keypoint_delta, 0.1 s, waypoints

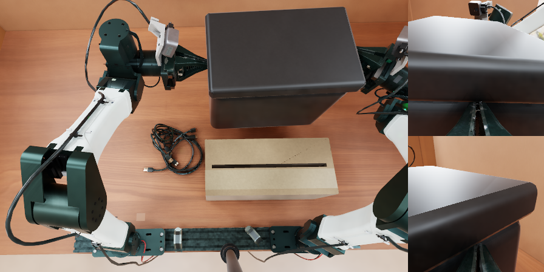R 315 468 357, -81 -5 59, 59 2 81, 0. L -7 469 327, 100 1 -2, -2 -6 -100, 0. Camera 785, -2 95 32, 100 2 0

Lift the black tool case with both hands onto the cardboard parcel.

R482458486493503488492500489 L502454485498500495499495494
